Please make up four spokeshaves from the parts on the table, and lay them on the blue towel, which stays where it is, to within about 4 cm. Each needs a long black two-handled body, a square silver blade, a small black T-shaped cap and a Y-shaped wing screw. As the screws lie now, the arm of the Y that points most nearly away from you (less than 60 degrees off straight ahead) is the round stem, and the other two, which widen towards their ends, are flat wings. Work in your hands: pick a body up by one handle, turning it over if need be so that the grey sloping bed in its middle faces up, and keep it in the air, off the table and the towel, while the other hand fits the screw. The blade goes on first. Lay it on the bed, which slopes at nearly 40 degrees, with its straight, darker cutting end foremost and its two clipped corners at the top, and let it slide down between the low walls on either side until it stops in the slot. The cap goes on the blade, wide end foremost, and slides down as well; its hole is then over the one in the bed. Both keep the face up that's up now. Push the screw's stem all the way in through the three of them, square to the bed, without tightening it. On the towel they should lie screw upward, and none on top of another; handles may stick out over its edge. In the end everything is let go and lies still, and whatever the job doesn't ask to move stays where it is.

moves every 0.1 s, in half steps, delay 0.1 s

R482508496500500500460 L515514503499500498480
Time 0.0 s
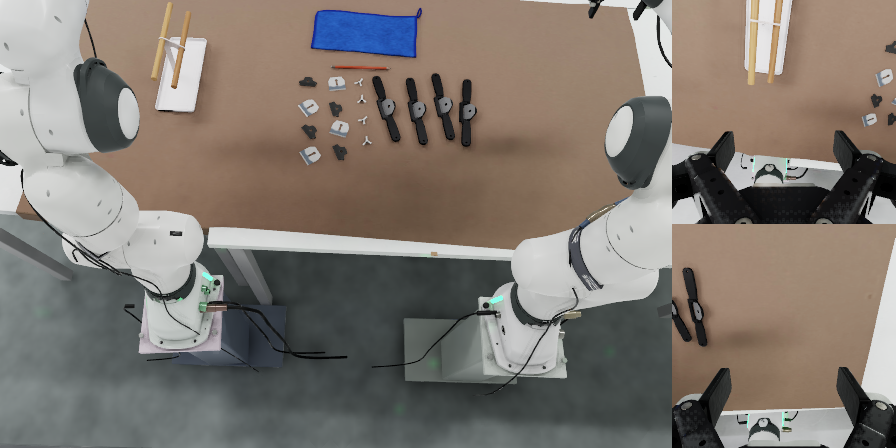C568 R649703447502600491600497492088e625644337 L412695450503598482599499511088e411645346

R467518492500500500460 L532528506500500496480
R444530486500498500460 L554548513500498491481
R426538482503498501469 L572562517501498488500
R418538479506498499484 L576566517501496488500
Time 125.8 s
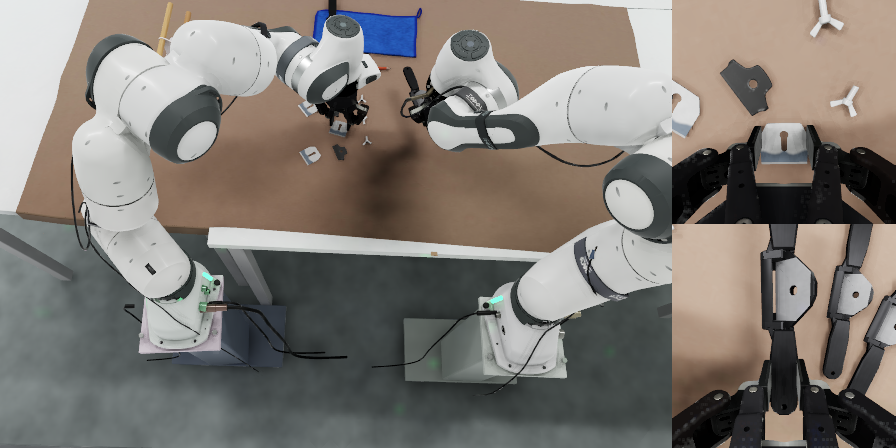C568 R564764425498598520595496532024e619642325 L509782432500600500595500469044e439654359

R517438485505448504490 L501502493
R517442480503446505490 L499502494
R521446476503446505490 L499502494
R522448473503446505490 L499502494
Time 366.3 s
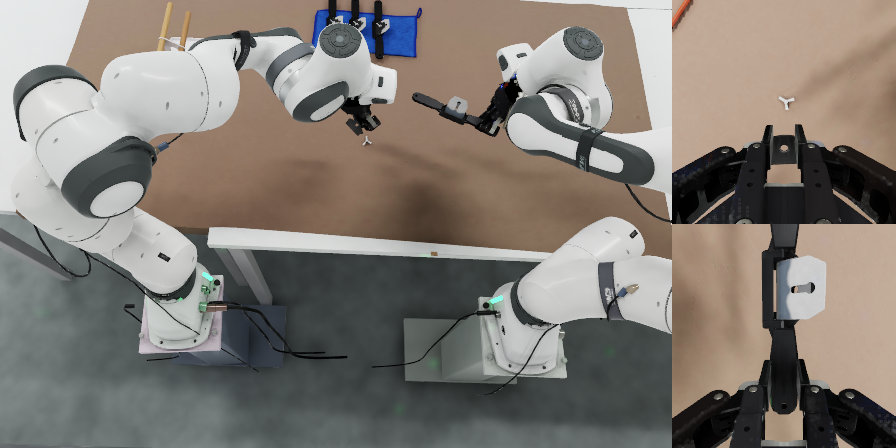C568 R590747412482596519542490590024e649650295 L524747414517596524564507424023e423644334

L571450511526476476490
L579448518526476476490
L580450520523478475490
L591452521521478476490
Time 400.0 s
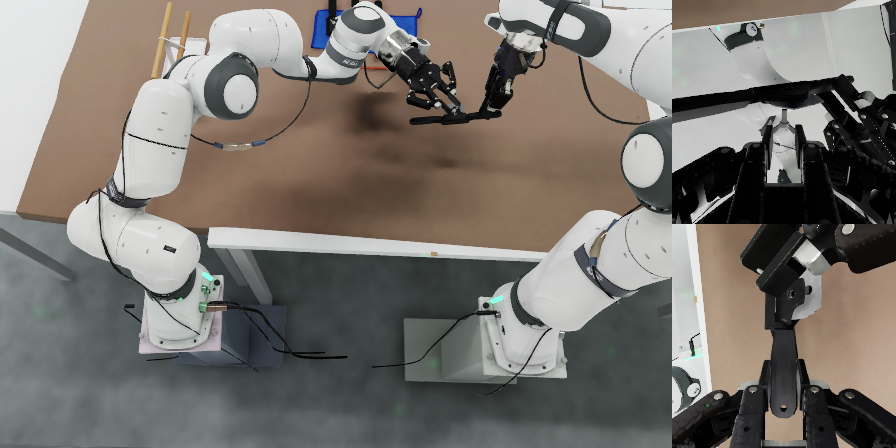C568 R591745417478589461509542590024e628643332 L574740416561498420576472559023e446700399

L507510505
L507506505
L507504505
L508504507
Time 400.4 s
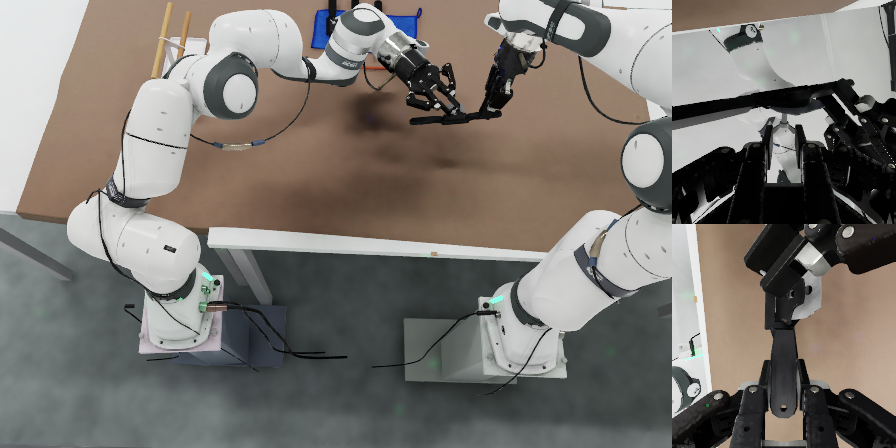C568 R591745417478589461509542590024e628643332 L574740416561498421576472559023e446700399

L508504507
L508504507
L507502505
L506502504
L505500502
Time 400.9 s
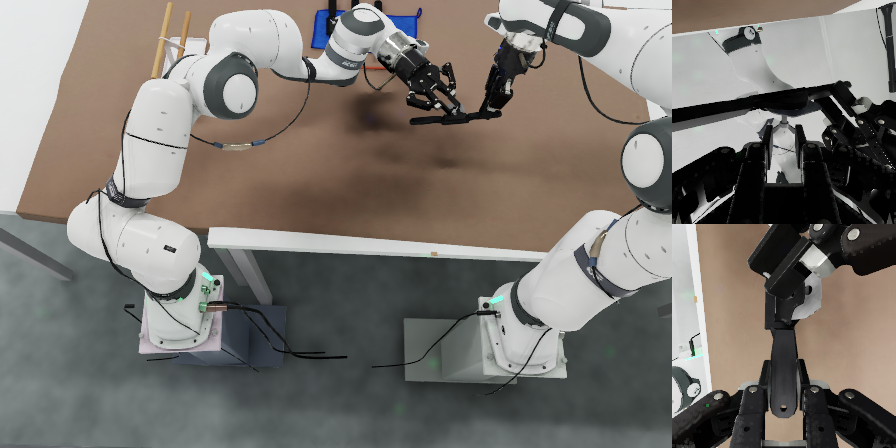C568 R591745417478589461509542590024e628643332 L575741416562499421576472559023e446700399

L504500500
L504500500
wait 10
L499504503
hold
hold
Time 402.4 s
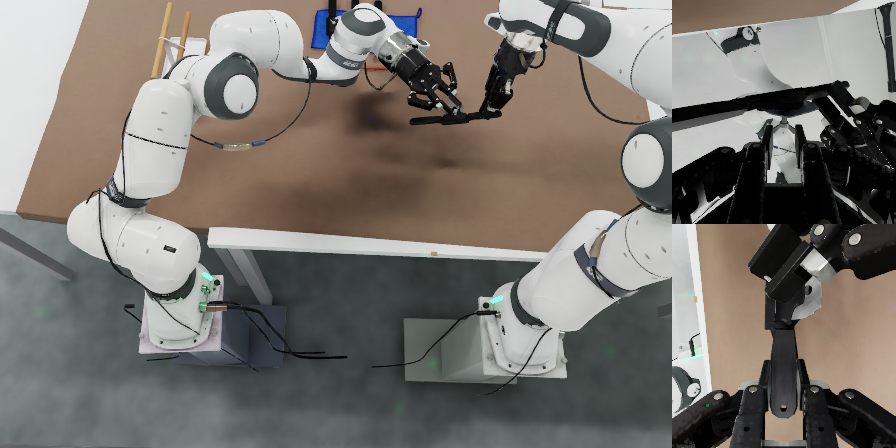C568 R591745417478589461509542590024e628643332 L575741417562499421575472560023e446700399

hold
hold
L497502499
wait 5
L499502498
L499504498
L500506500
L500508500
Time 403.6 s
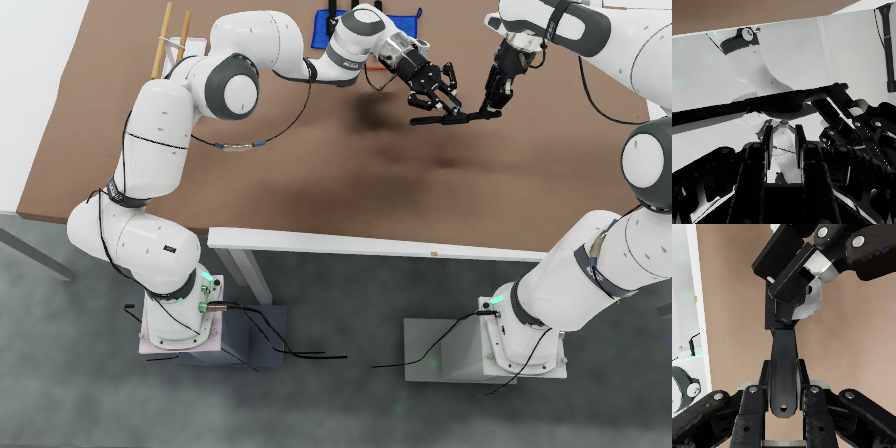C568 R591745417478589461509542590024e628643332 L575741417562499422575472560023e446700399

L500508500
L500504500
L502502499
hold
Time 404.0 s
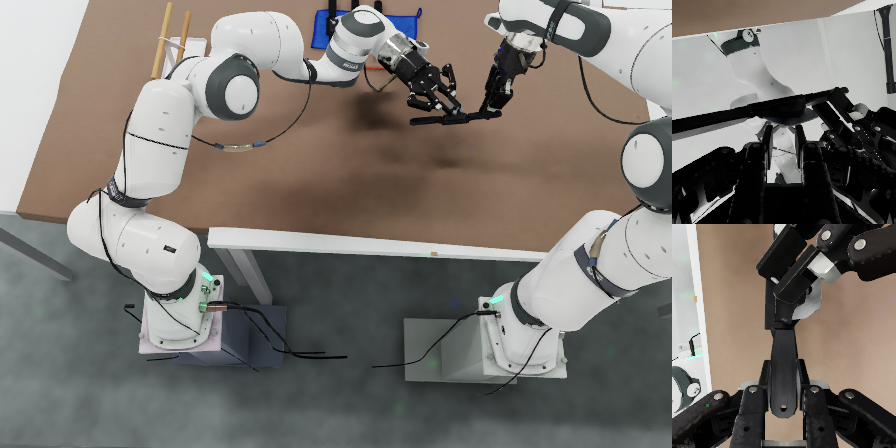C568 R591745417478589461509542590024e628643332 L575742417562499422575472560023e447701399

hold
hold
hold
L498502501
L498504501
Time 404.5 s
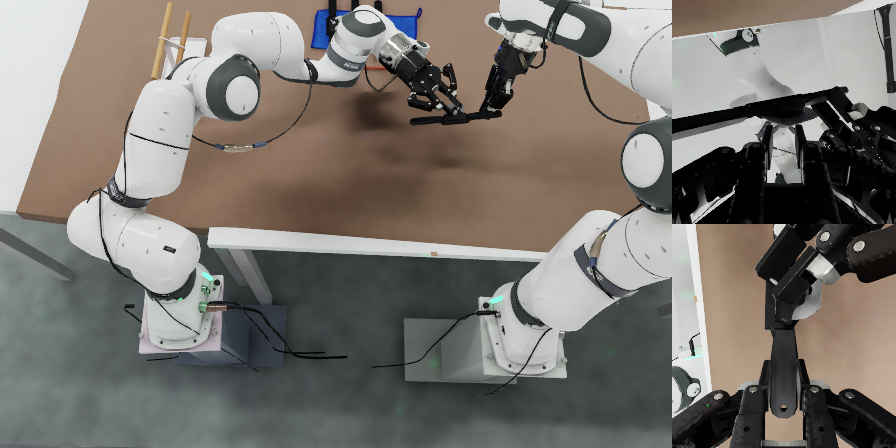C568 R592745417478589461509542590024e628643332 L576742417562499422575472560023e447701399

L497506499
L497508499
L500510500
L500512500
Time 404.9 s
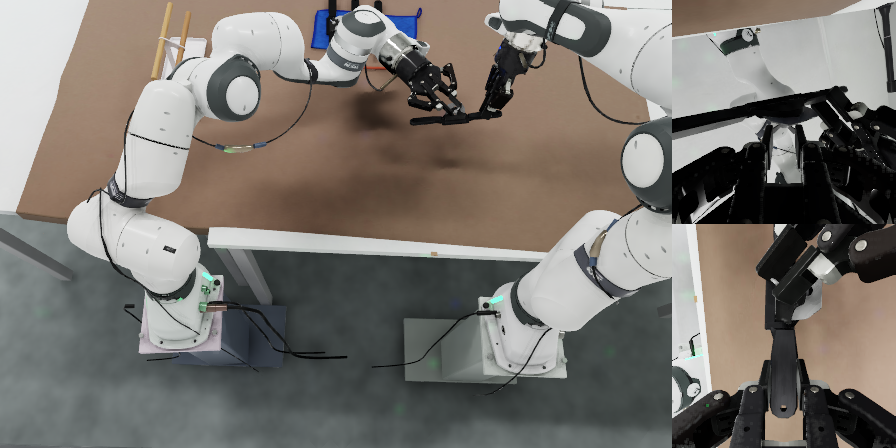C568 R592745417478589461509542590024e628643332 L576742417562498421575472560023e447702399

L500512500
L500512500
L500512500
L498512501
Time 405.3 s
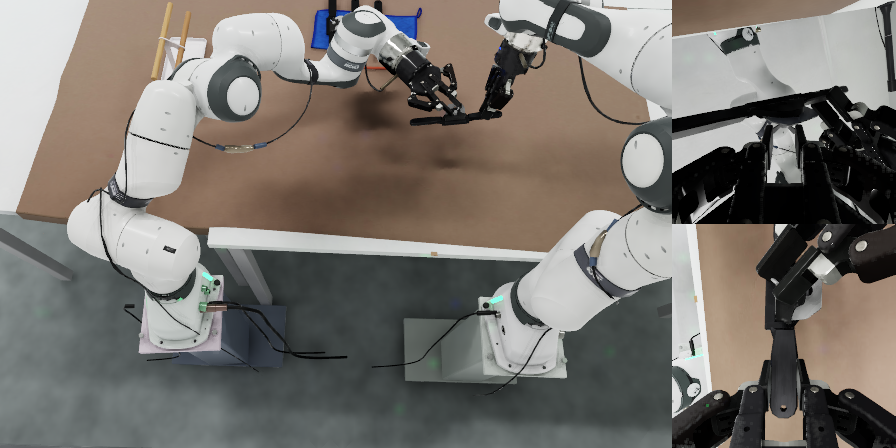C568 R592745417478589461509542590024e628643332 L576742417562498421575472560023e447702399

L499512503
L499510503
L501506502
L502500504
L503496501
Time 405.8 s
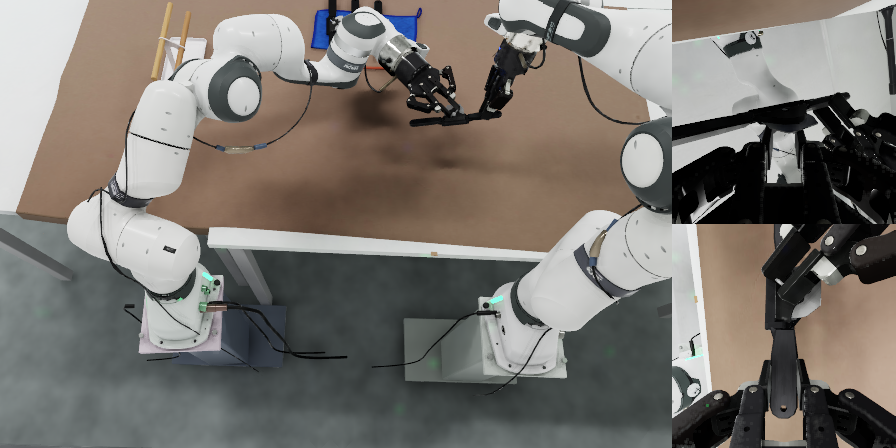C568 R591745416478589461509542590024e627643332 L575744417561499421576472559023e447703399

L503494501
L503494501
L502494499
L500494500
L500494500
L500494500
L500496500
L500496500
L500496500
L500496500
L500496500
L500496500
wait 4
L499500498
hold
L499504498
L500504500
L500506500
L500508500
L500508500
L500508500
L500508500
L500508500
L500508500
L500508500
L500508500
L500506500
L500506500
L500504500
L498504501
hold
hold
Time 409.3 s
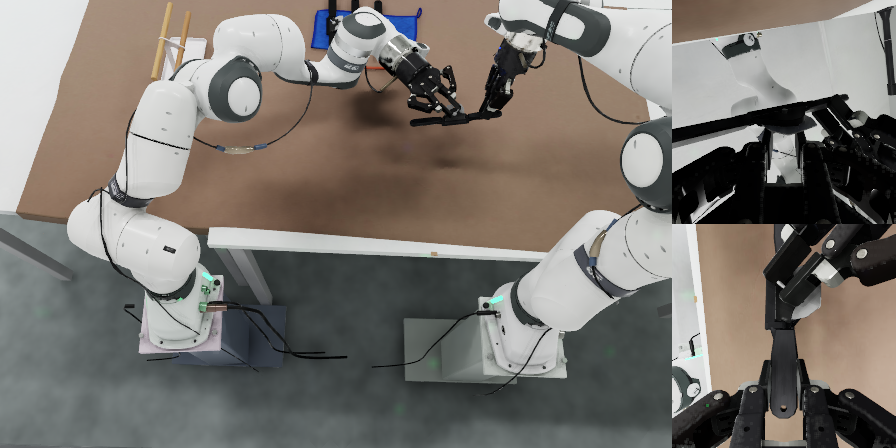C568 R591745417478589461509542590024e627643332 L576745417562499421575472560023e447703399

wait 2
L499502503500502500514
L499500503500502500513
L499500503500502500513
L499500503500500500507
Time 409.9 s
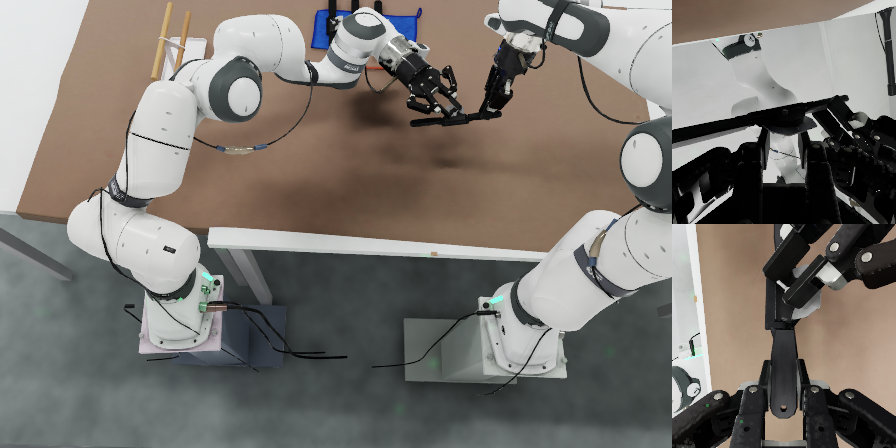C568 R591745417478589461509542590024e627643332 L576745417562499421575472559032e447703399

L500496500
L500494500
L500494500
L500494500
L499496498
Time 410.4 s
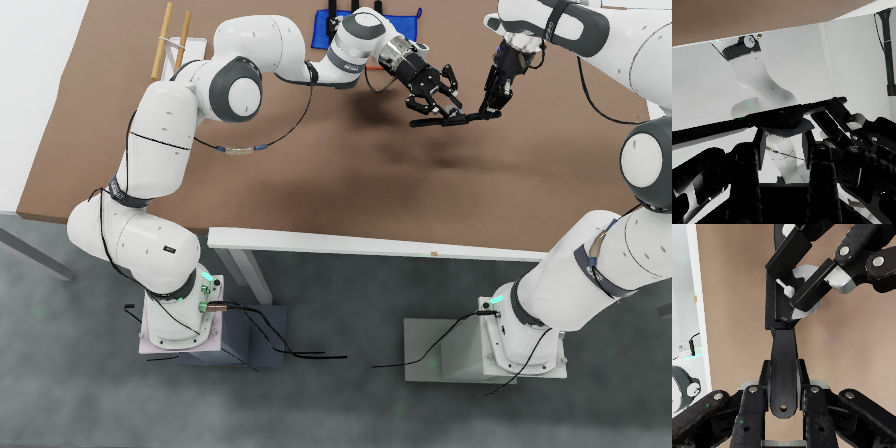C568 R591745417478589460509542590024e627643332 L576745418562499421575472560036e447704400

L500496496
L500496496
L487480502
L476464510
L453446526511502503521
L431430540522504509521
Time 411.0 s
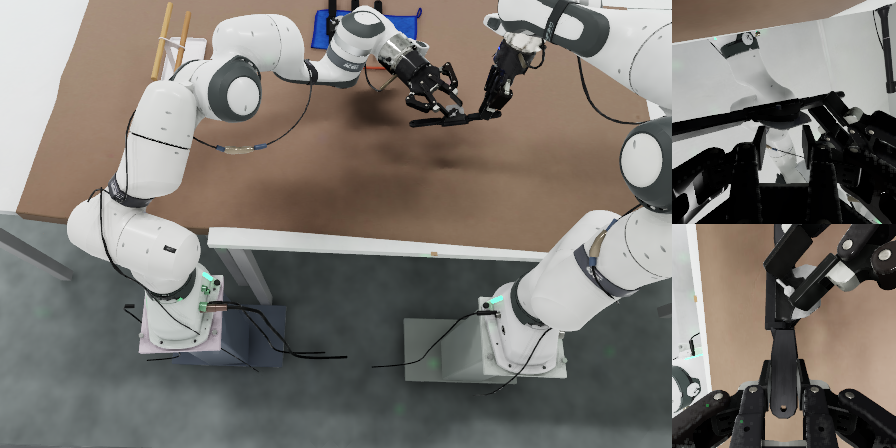C568 R591745417478589460509542590024e627643332 L575743419562499422575471560036e446703400

L414438542537506515520
L403452538546506519507
L423472521536506518500
L420492510537506519500
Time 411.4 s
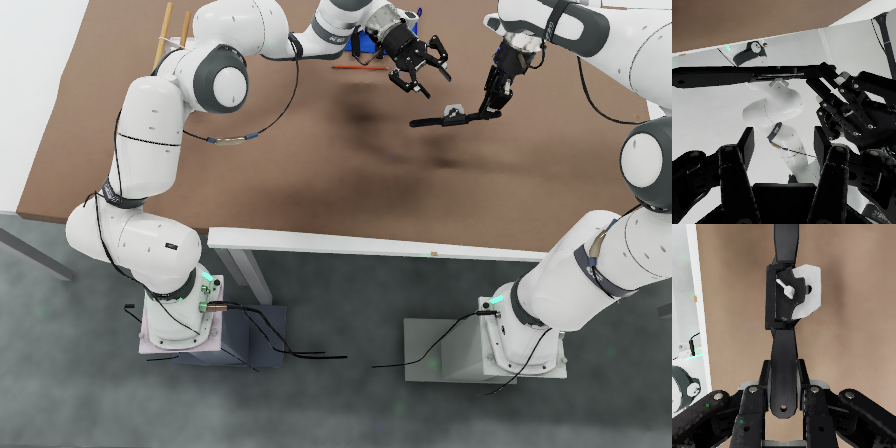C568 R591745417478589461509542590024e627643332 L565734427560513421577464553057e441695399

L413508502541506519500
L403518500548506520500
L394518503553506520500
L392518504556504521500
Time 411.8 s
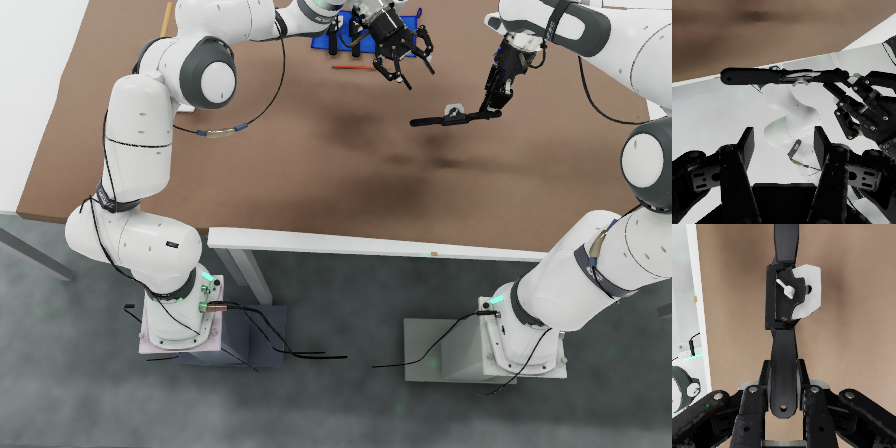C568 R591745417478589461509542590024e627643332 L554734430556533424581461543057e437685396

L392520504557502520500
L394522503557502520500
L393524501557504520500
L393524501557504520500
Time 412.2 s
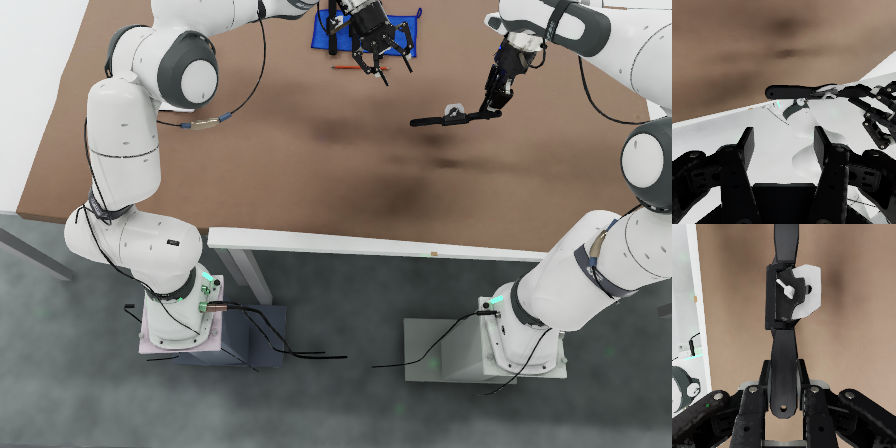C568 R591745417478589461509542590024e628643332 L540736433549559436586458528057e432670386

L391522502557504520500
L389522503557504518500
L387520504558504517500
L385520503558504517500
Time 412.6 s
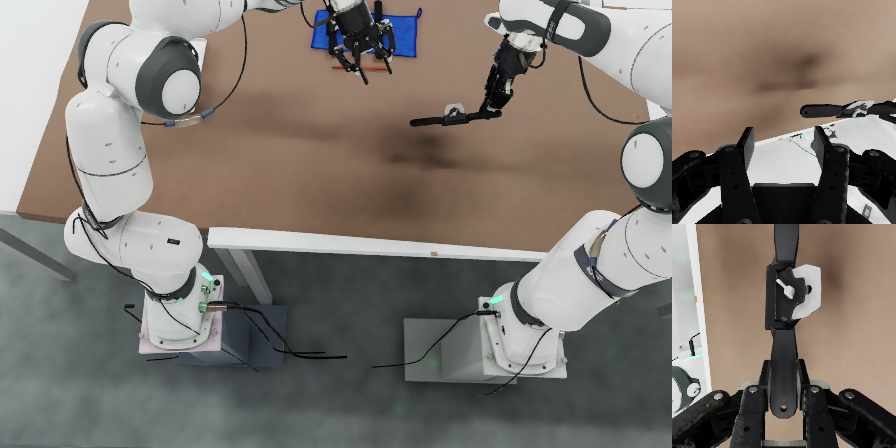C568 R591745417478589461509542590024e628643332 L530738435543576451590459516057e428660376

L382518502557504520500
L379516501557504520500
L378514504557504520500
L374514504557504518500
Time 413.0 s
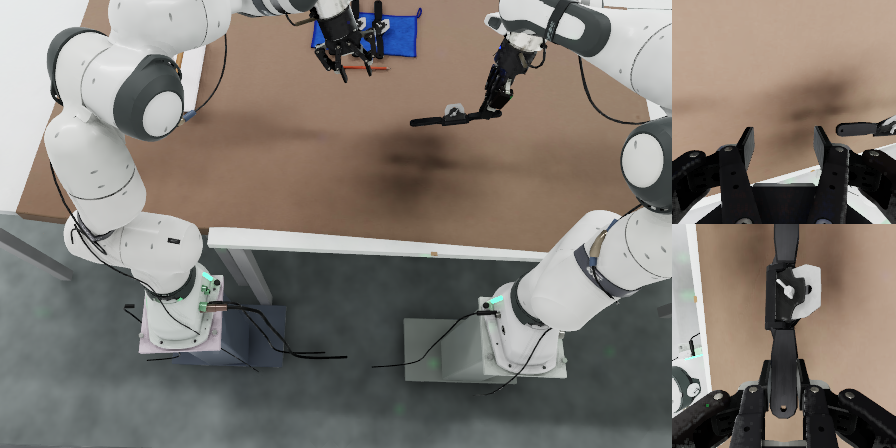C568 R591745417478589461509542590024e628643332 L518741438535590473593464502057e425651362

L370514506557504518500
L366514506557504518500
L367512503555502519500
L391506497541502515500
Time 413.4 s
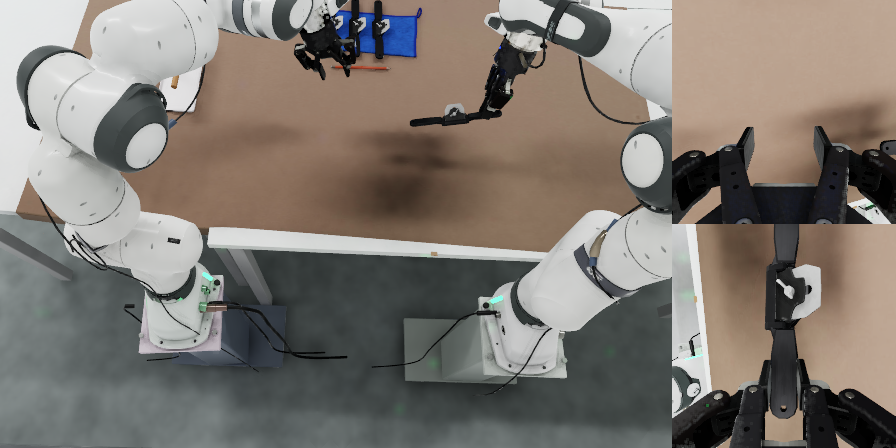C568 R591745417478589461509542590024e628643332 L503744441526597500596474490057e423646346

L399504495536502513500
L407502498532502510500
L411502503530500510500
L418502502527500509500
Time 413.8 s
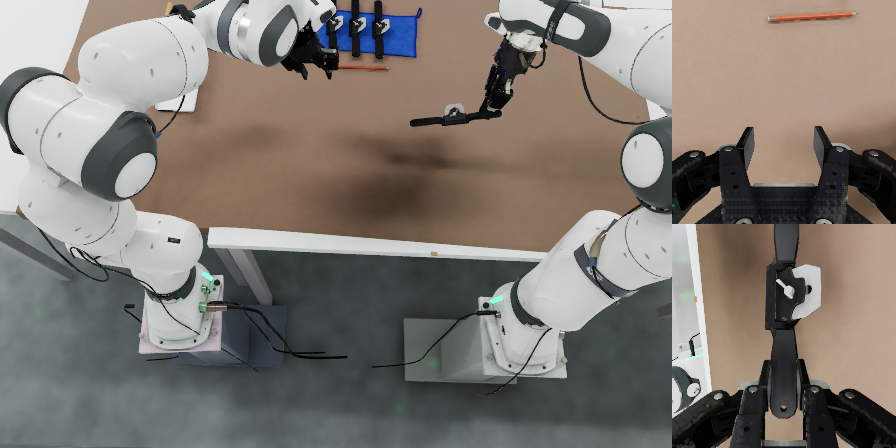C568 R591745417478589461509542590024e628643332 L495745442522597513597480485057e421644337

L428498499522500507500
L436496497519500506500
L440494497516500505500
L443494498514500506500
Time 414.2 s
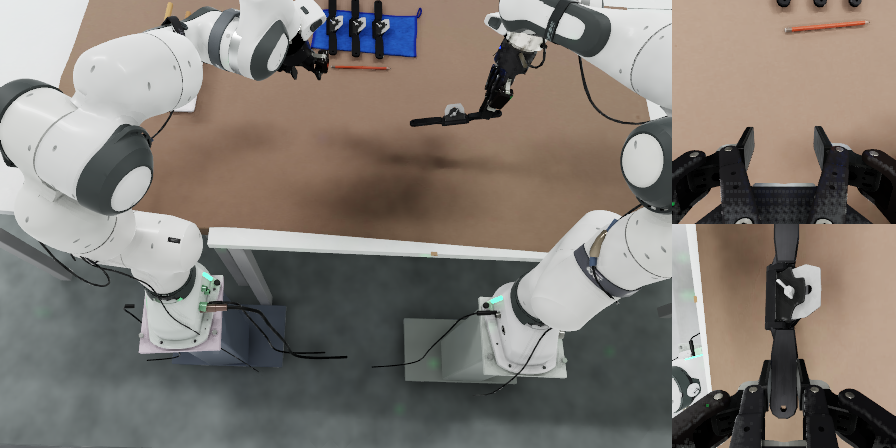C568 R591745417478589461509542590024e628643332 L489746442520596522597484482057e420644332

L443494498514498506500
L445494499514498506500
L447494498513498504500
L453492495511498503500
